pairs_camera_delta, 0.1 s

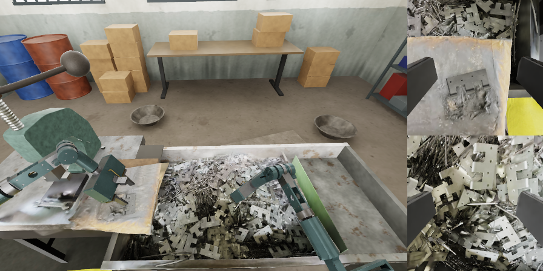R 167 270 827, -21 51 84, 80 -41 44, 80. L -310 232 716, 41 68 60, 0 66 -75, 80. Base. Camera 957, -2 -75 -66

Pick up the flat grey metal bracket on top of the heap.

R: position x=+0 y=+0 z=+0 rotation rx=+0.0 ry=+0.0 rz=+0.0 | L: position x=+0 y=+0 z=+0 | base forward=+9 left=-1 turn_left=+0.0
